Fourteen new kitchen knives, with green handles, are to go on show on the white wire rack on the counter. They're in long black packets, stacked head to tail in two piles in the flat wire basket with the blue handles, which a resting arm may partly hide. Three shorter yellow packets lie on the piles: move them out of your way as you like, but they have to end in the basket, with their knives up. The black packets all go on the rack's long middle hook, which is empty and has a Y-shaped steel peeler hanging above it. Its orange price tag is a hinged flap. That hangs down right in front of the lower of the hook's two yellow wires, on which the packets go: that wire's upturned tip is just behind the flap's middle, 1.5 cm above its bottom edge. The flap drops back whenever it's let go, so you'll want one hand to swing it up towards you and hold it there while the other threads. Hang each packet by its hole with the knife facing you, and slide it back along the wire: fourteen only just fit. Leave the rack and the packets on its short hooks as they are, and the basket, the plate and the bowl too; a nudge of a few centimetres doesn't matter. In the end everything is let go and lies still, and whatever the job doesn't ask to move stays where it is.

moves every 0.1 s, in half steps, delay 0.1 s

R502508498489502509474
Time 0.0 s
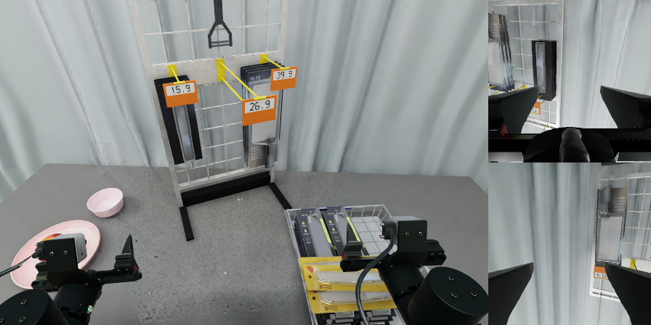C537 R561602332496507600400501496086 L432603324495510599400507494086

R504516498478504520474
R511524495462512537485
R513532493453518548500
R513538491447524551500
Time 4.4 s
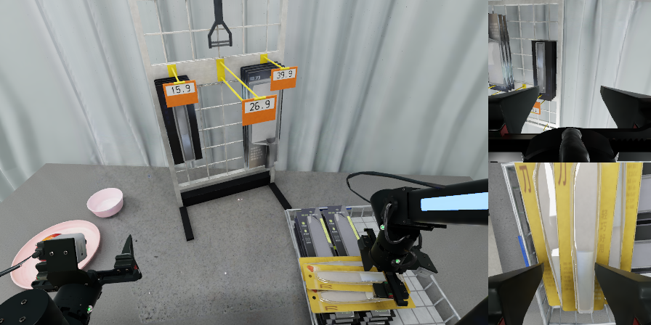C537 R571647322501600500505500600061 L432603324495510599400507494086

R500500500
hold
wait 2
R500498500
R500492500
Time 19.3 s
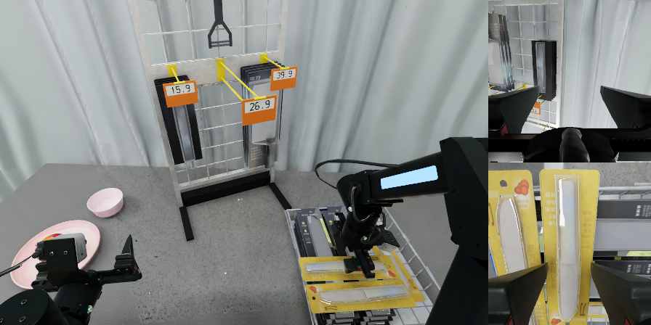C537 R560648336499600499496500600051 L432603324495510599400507494086

R506498499
R506498499
R504498498
hold
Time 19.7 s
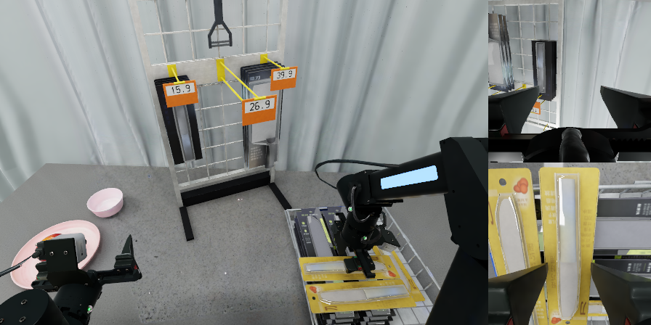C537 R560648336500600500496500600051 L432603324495510599400507494086

hold
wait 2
R500506500
R500510500
R500514500
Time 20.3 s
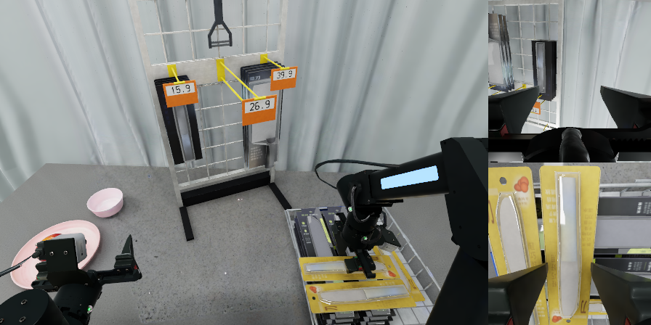C537 R560648336501600499496501600051 L432603324495510599400507494086

R500518502
R500518502
R500516502
R500516502
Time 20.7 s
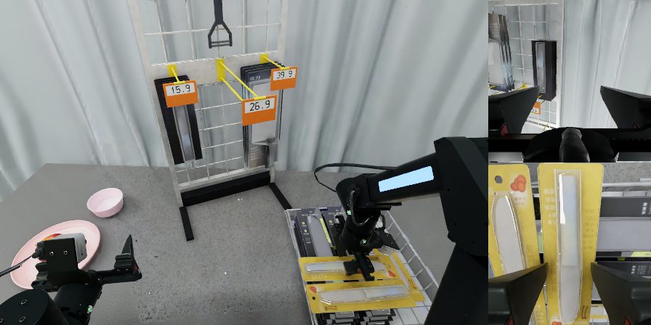C537 R560651336501600499496501600051 L432603324495510599400507494086

R500518502
R500518502
R500516502
R500500500
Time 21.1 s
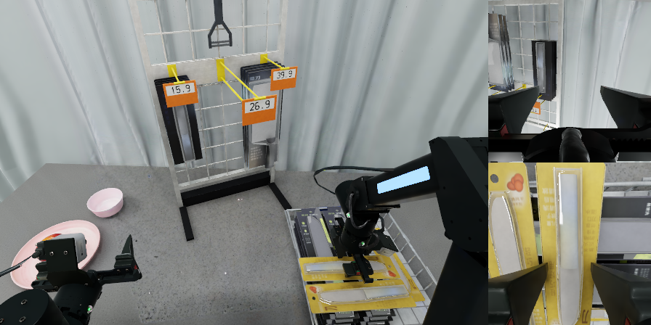C537 R560652336501600499496501600051 L432603324495510599400507494086

hold
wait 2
R500500500500500500460
R500500500500500500460
R500502498498500500462
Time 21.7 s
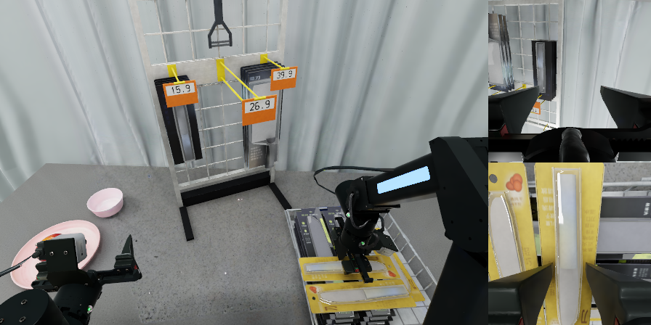C537 R560652336501600500496500600035 L432603324495510599400507494086

R500500498498500500471
R500500498500500500471
R500500498500500500471
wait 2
R502474498498498500490
R504448500500496500490
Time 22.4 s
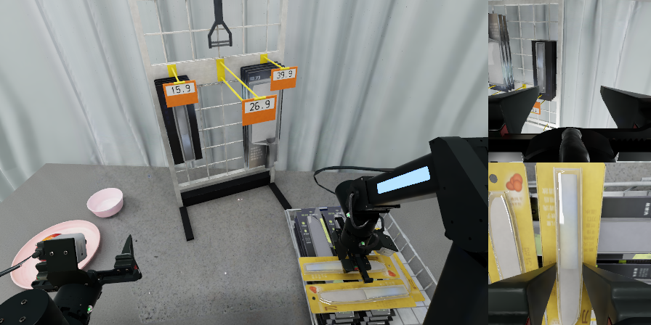C537 R560652336501600499496501600030 L432603324495510599400507494086

R532448519502468500490
R561466536502442500490
R575486541500424500490
R575496541502418500490
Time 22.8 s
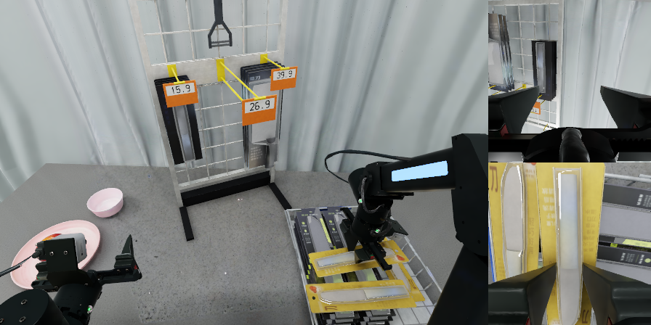C537 R568645339501600499476502597030 L432603324495510599400507494086

R574500543502416500490
R574500543502416500490
R574500545504416500490
R574500543504416502490
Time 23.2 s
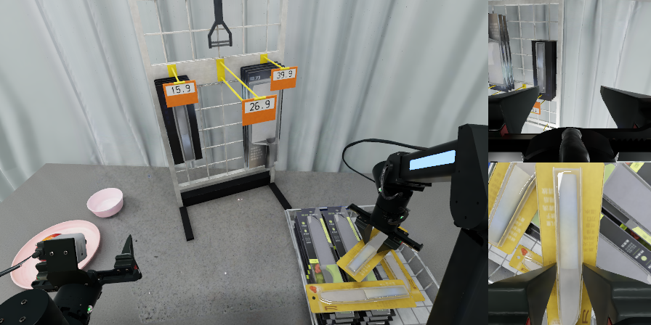C537 R582646346500600498433502574030 L432603324495510599400507494086

R574500545504418500490
R574502545502418500490
R574510545502418500490
R574520545502416502490
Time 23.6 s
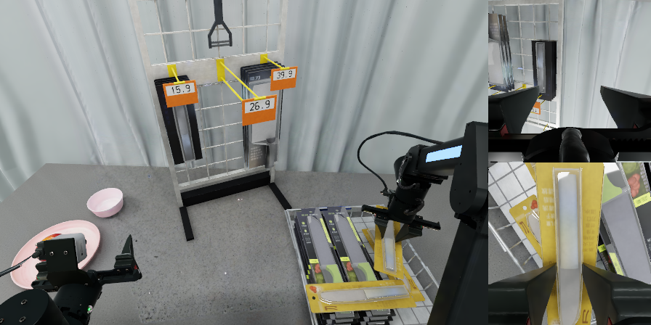C537 R596647353500600498406501534030 L432603324495510599400507494086

R557562535504432502490
R539598530504450502490
R518606522504472502490
R508592519506486501490
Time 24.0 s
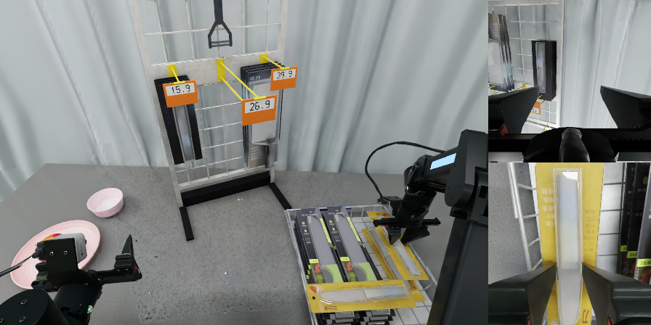C537 R606661357499600495400499498030 L432603324495510599400507494086

R504548518508496501490
R503518514508498501490
R501500512506498501490
R501498512506498503490
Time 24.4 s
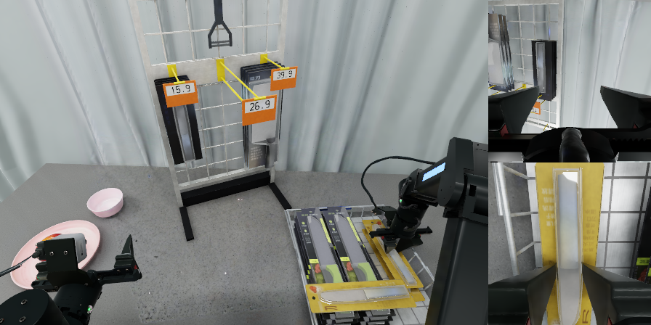C537 R607669358500600496400499494030 L432603324495510599400507494086

R501498512506500503490
R501498512506500503490
R499498512
R499498510
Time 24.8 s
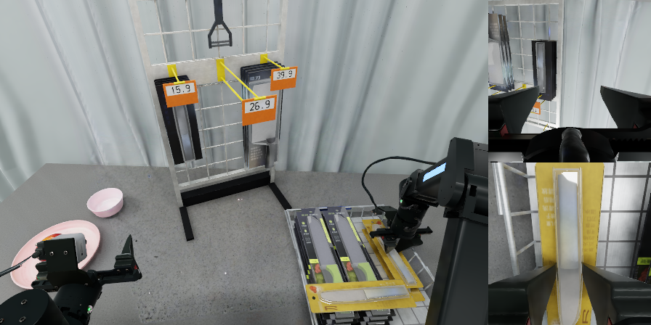C537 R607670358499600497400499494030 L432603324495510599400507494086

R499498506
hold
hold
hold
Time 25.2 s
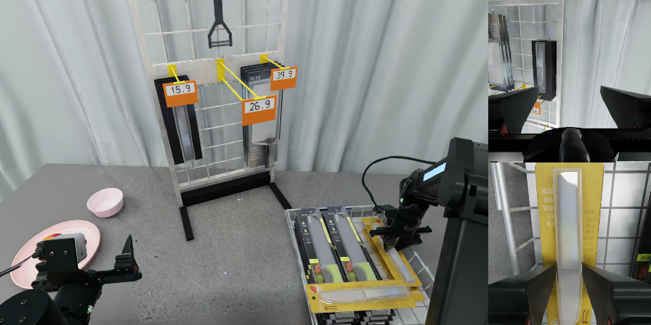C537 R606669359498600498400498494030 L432603324495510599400507494086

R500506500
R500512500
R500516500
R498520496
R498520496
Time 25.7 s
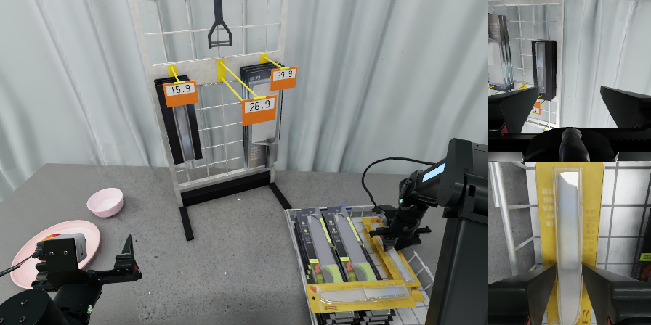C537 R607671360499600499400499494030 L432603324495510599400507494086

R498520496
R499520494
R499520494
R499522494
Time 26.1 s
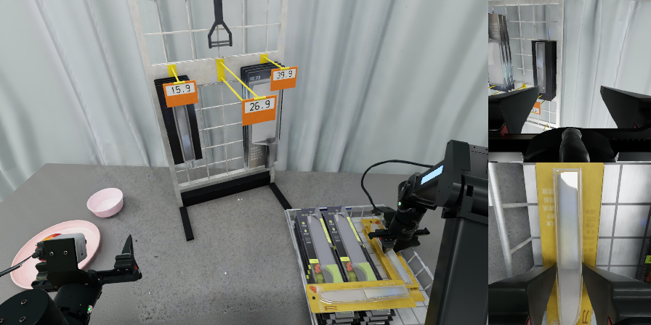C537 R607673360499600500400499494030 L432603324495510599400507494086

R500500500500500500490
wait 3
R498502498500500500523
R498502498500500500523
R498502498500500500519
R498502496
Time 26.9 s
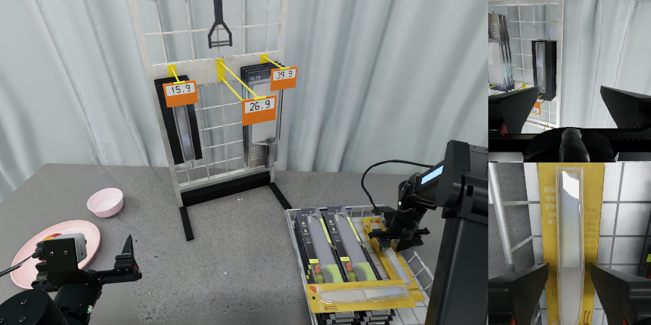C537 R607673361499600501400499494050 L432603324495510599400507494086

R498502496
R498502496
R498502496
R498472496
R498444498
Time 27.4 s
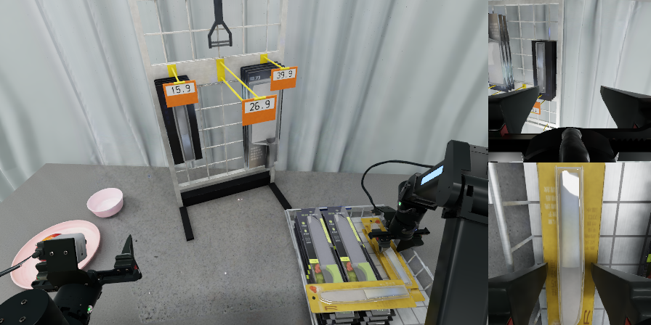C537 R607673360499600500400499494051 L432603324495510599400507494086

R500396502
R502364504
R483362484500522500500
R461380460498544502500
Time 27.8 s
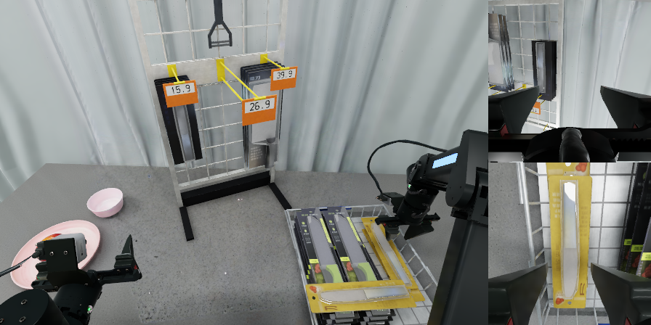C537 R607654360499600501400499496051 L432603324495510599400507494086

R441430438498568504500
R432468430498580502500
R432490432500586502500
R435490438502588498500
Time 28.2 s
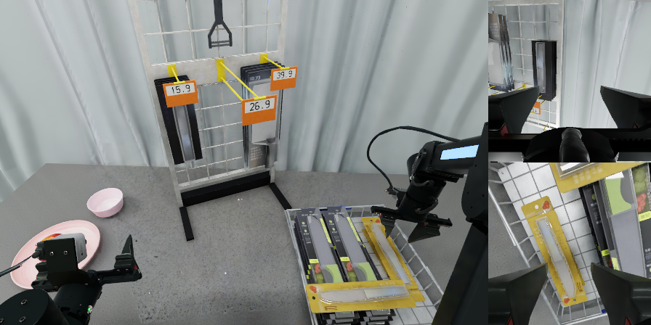C537 R595642347498600498406498534051 L432603324495510599400507494086

R437490440504590496500
R437492438502590496500
R439492438502590498500
R439492438502590498500
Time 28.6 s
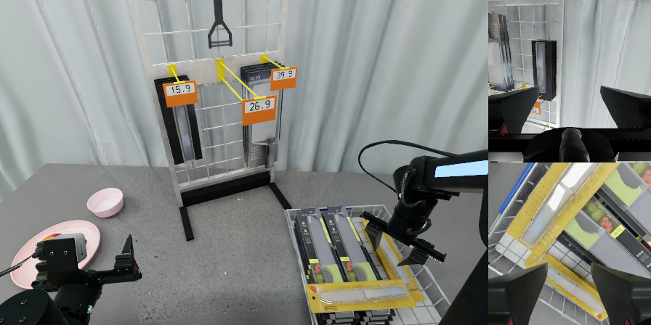C537 R582641333498600499436500577051 L432603324495510599400507494086

R437498438502590496500
R438502436500592496500
R462530458500566496500
R484558480502542496500
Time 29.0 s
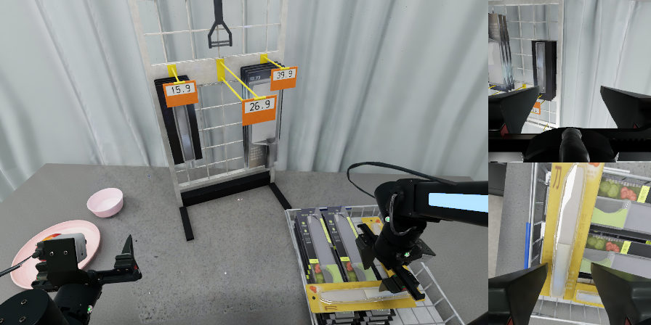C537 R569642320499600499482501598051 L432603324495510599400507494086

R498542502504520496500
R503514510504508496500
R505498511504502496500
R506496505
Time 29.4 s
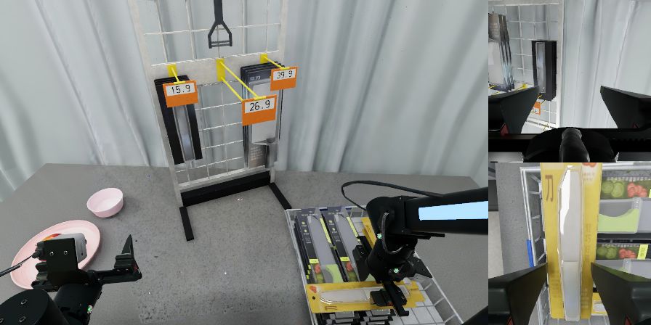C537 R567648318499600499495501600051 L432603324495510599400507494086

R506496505
R506496503
R506496503
R506498503
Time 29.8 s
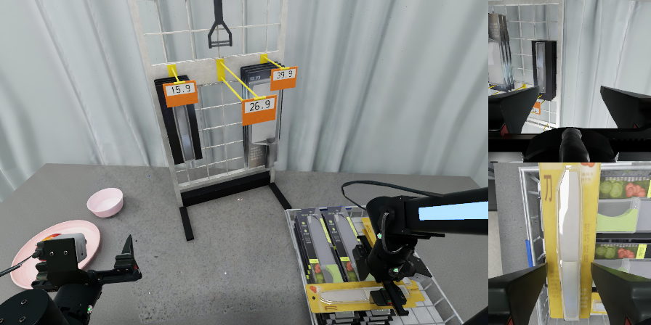C537 R568648319499600500495500600051 L432603324495510599400507494086

R504498502
hold
hold
hold
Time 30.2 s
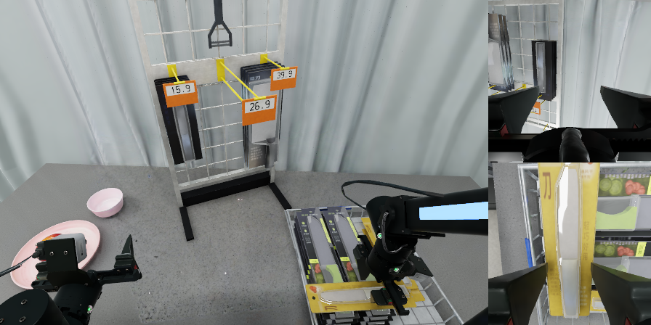C537 R568648319500600500495500600051 L432603324495510599400507494086

hold
R500504500
R500510500
R500516500
R500518498
R500518496
R500518498
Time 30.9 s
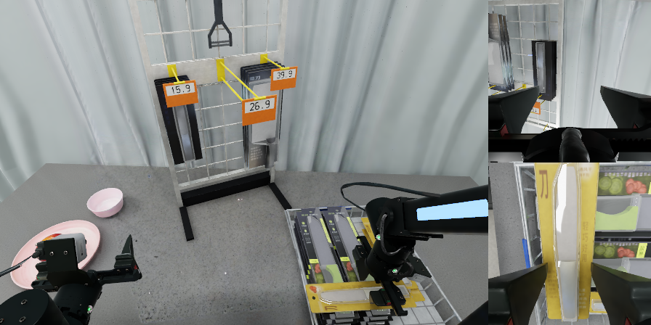C537 R568650319500600501495499600051 L432603324495510599400507494086

R500518498
R500518498
R500518496
R500518496
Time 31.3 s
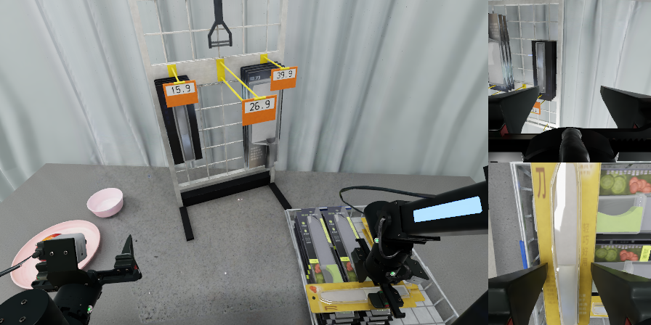C537 R568652320500600501495499600051 L432603324495510599400507494086

R500500500
R500500500
hold
R500504498
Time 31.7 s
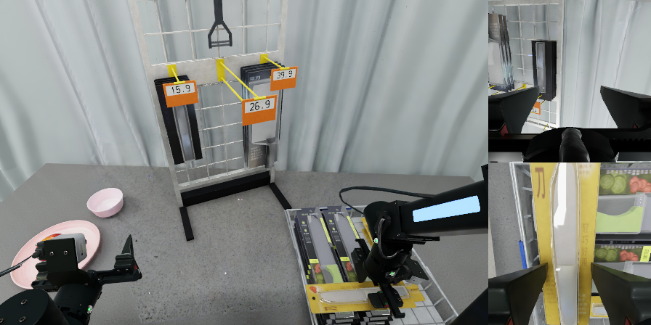C537 R568653320500600501495499600051 L432603324495510599400507494086

R500504498
R500504498500500500460
R500504498500500500460
R499504494498500500462
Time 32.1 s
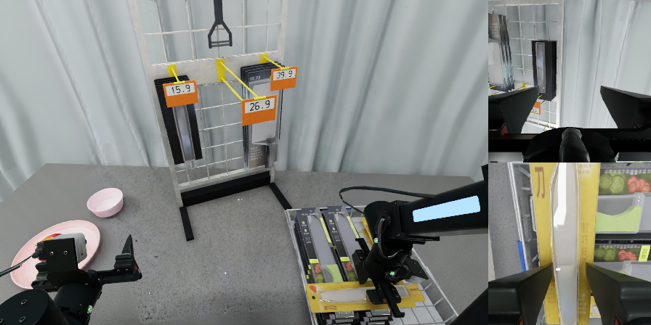C537 R568653320500600501495499600034 L432603324495510599400507494086

R498504496500500500471
R500504496500500500471
R500502496498500500471
R500502496
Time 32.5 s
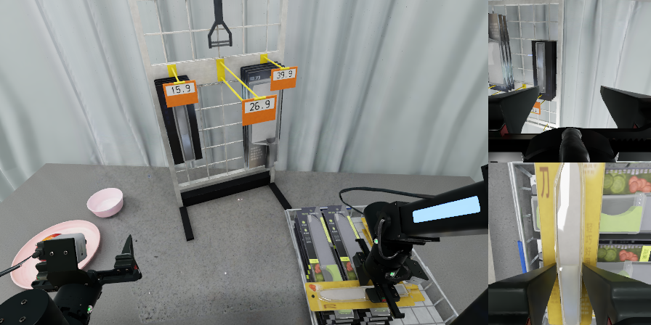C537 R568653320501600501495499600030 L432603324495510599400507494086

hold
R500476498
R502448500500496500490
R526448524500470500490
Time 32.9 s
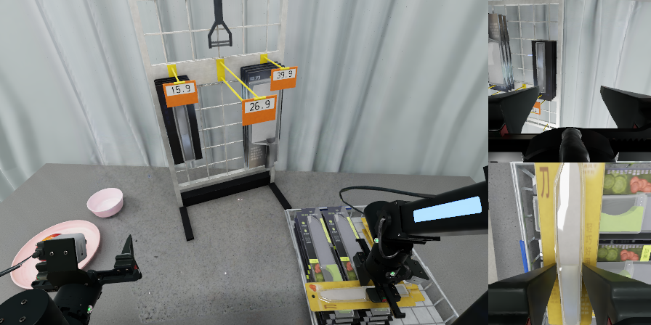C537 R568651319500600500495500600030 L432603324495510599400507494086

R548464551500444500490
R558486564500426500490
R558494564502420500490
R560498566502420500490
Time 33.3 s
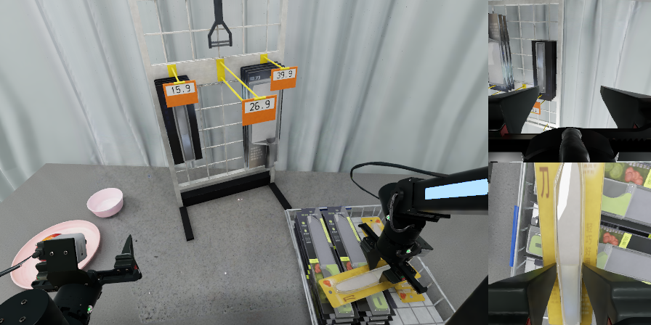C537 R577646328500600499465501594030 L432603324495510599400507494086

R562498568502420500490
R560498568502420500490
R560498566502420500490
R560498568504420500490
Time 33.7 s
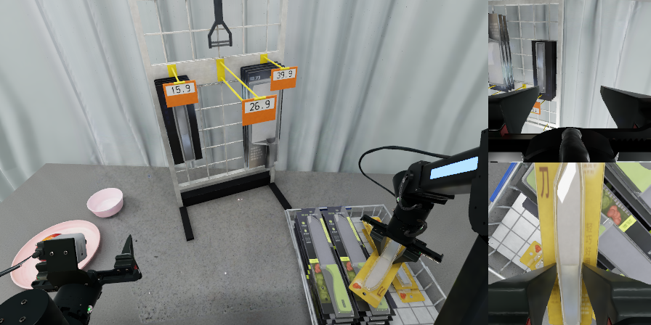C537 R588647340499600498426501567030 L432603324495510599400507494086

R560498568504420502490
R560502566502420502490
R558508566502420502490
R549544557502430502490
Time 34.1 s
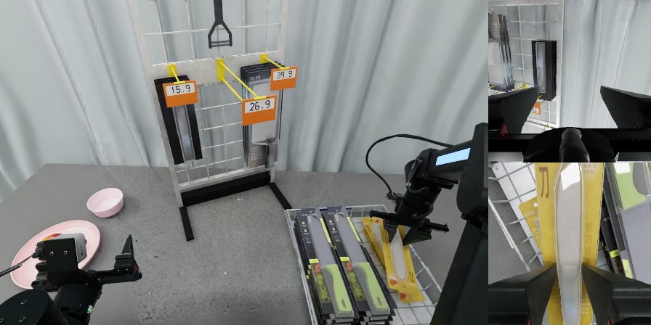C537 R600648352499600498403499525030 L432603324495510599400507494086

R540576548504442502490
R521590530504466502490
R510580523506484501490
R502544520508494501490
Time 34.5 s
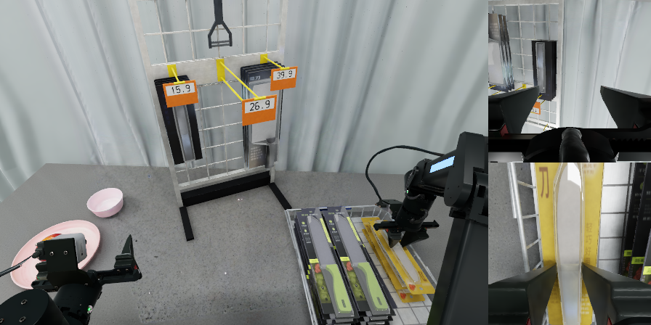C537 R606663357498600495400498496030 L432603324495510599400507494086

R499516514506498501490
R499498512
R499498512
R497498510
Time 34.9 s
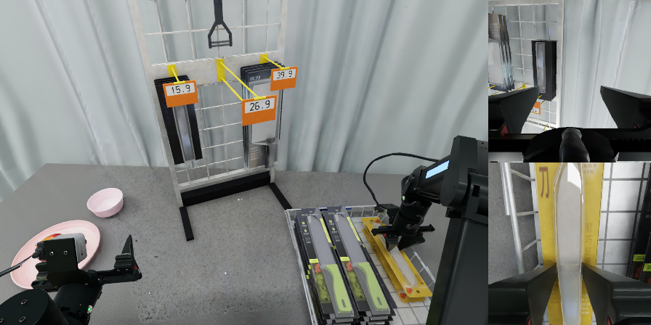C537 R607667358499600496400499494030 L432603324495510599400507494086

R497496510
R497498510
R497498508
R499498506
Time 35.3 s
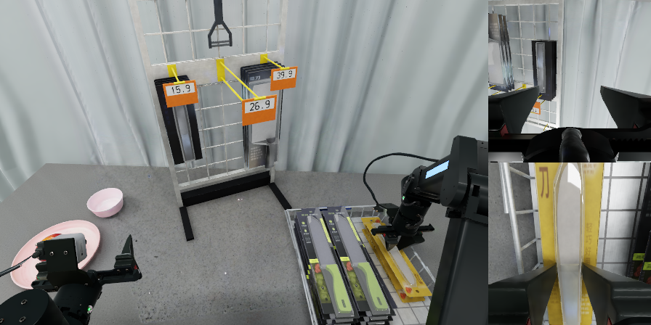C537 R607667358498600497400498494030 L432603324495510599400507494086

R500498504
R500498504
hold
R500504502
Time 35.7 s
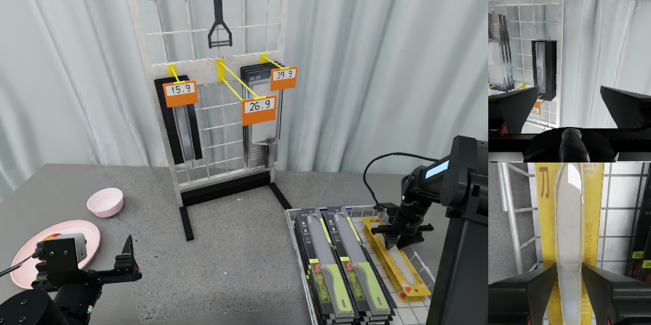C537 R606667359498600498400498494030 L432603324495510599400507494086

R500510500
R500516500
R500520498
R498520496
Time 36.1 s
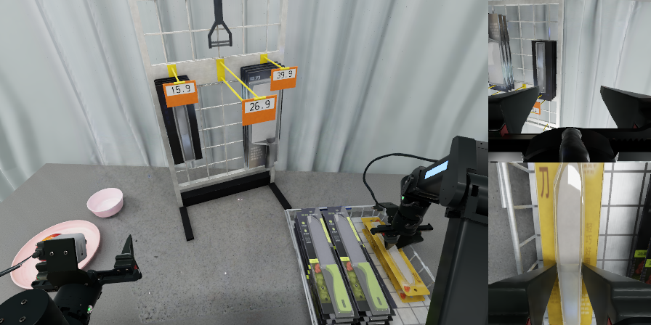C537 R607668360498600499400498494030 L432603324495510599400507494086

R498520496
R499520494
R499522494
R500500500500500500490
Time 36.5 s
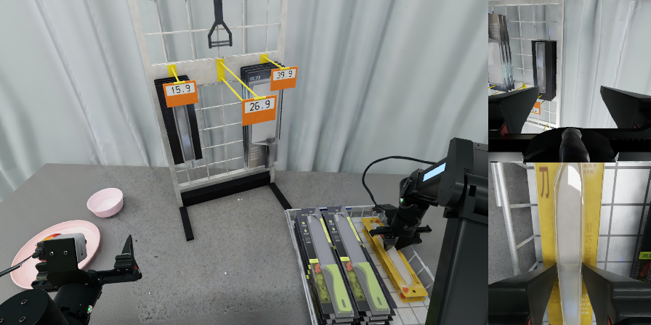C537 R607670360499600499400499494030 L432603324495510599400507494086

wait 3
R500502498500500500538
R500502498500500500538
R500502498500500500532
R498502498498500500513
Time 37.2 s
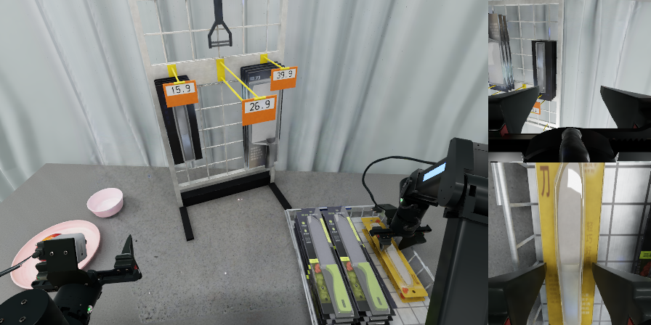C537 R607670360499600500400499494060 L432603324495510599400507494086

hold
hold
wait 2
R500474498
R500446498
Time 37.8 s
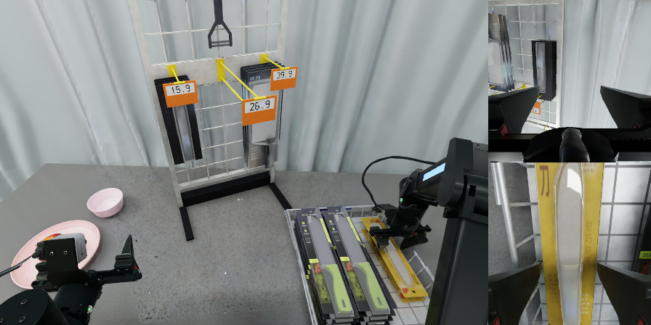C537 R607670360499600499400498494067 L432603324495510599400507494086

R492400495
R482370494
R438396470
R398436449
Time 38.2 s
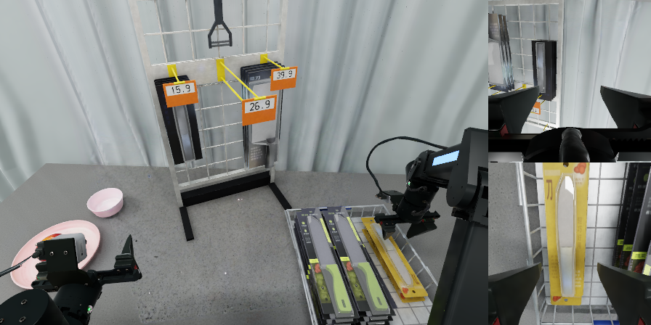C537 R604652359499600500400499493067 L432603324495510599400507494086

R371472434
R373482438
R377486443
R377486443502506500500
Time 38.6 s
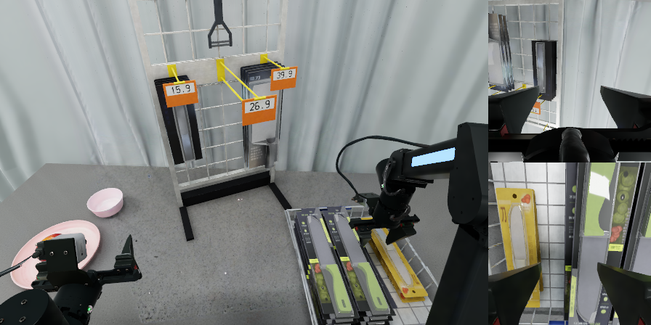C537 R580645347499600497400498491067 L432603324495510599400507494086

R379490443502506500500
R377496443502506500500
R419530464502506500500
R463560487504506500500
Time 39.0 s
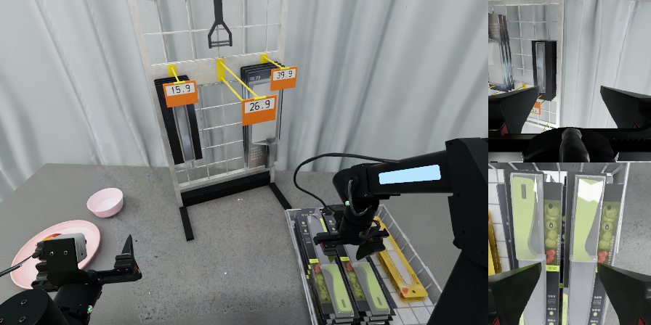C537 R557645335499600497400499491067 L432603324495510599400507494086

R494546501504506498500
R497516508
R501500508
R504500504
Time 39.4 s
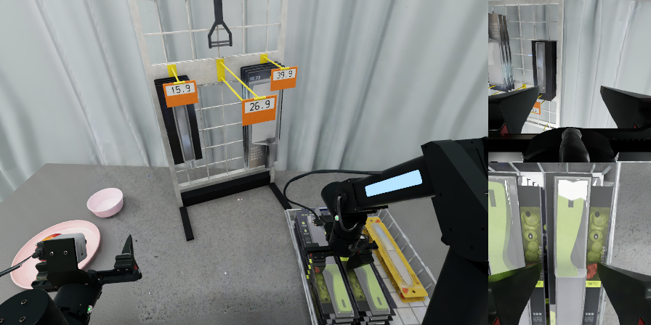C537 R554652334499600498400498493067 L432603324495510599400507494086

R504498504
R504498502
hold
hold
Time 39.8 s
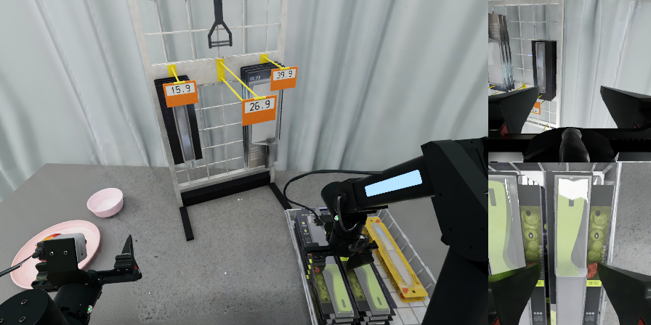C537 R554652334499600498400499493067 L432603324495510599400507494086

hold
hold
R500506500
R500512500
R500510500
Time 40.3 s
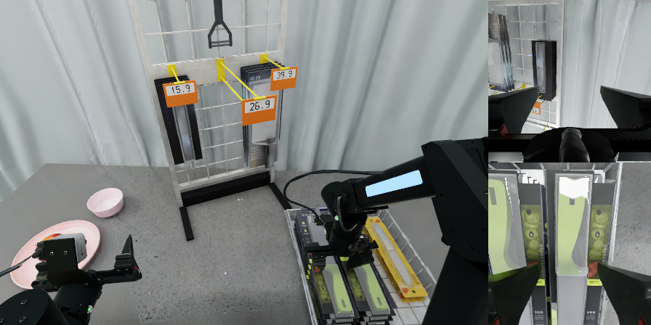C537 R554652334499600499400499493067 L432603324495510599400507494086

R498512498
R498516498
R498514498
R498512500
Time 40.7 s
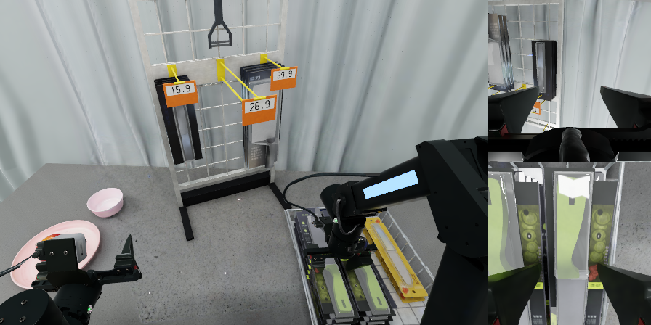C537 R554654335499600499400499494067 L432603324495510599400507494086

R496514498500502500500
R498512496
R498506498
hold
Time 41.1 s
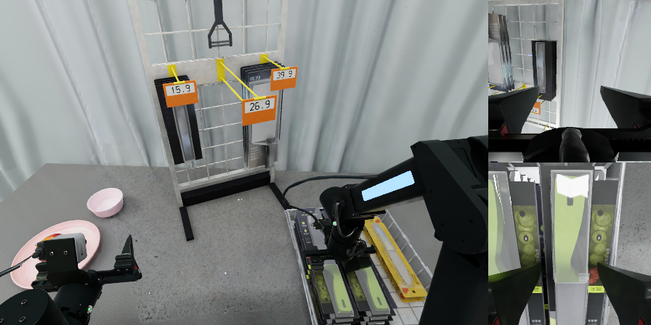C537 R554656334499600499400499494067 L432603324495510599400507494086

hold
hold
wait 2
R500502500500500500460
R500500500500500500460
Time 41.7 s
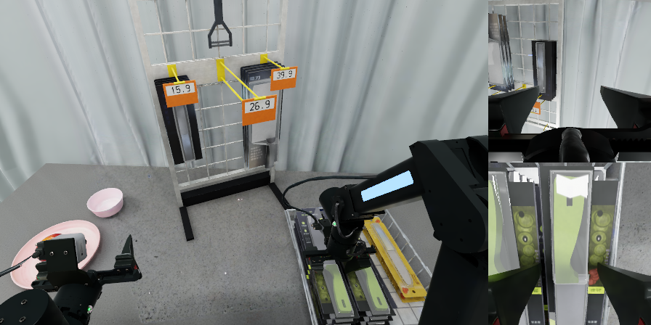C537 R554656334499600499400499494061 L432603324495510599400507494086

R500500500500500500460
R500500500500500500460
R500500500500500500460
R500500500500500500460
